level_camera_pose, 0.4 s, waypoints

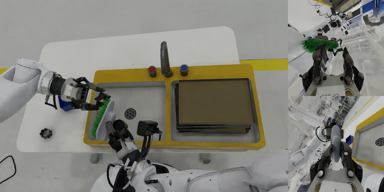R -210 619 206, -54 -5 84, 37 89 29, 23. L -251 597 285, 92 23 -31, 38 -42 82, 47. Camera 867, -16 89 42, 99 17 0
R448655302446495584537589529023 L437649321592523469538458582047

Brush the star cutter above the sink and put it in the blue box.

R451650310446495584536589529000 L437649321592523469538458582040
